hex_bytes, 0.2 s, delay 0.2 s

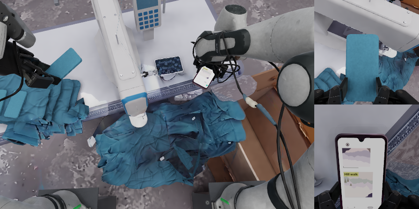R 235 878 483, -6 99 -14, 86 -2 -52, 77. L -274 512 281, 37 91 19, 64 -11 -76, 52. Camera 926, 1 93 36, 100 -1 0

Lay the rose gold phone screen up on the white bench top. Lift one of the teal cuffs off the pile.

9B36BD84A83183080595AA379A68677AC842954E01
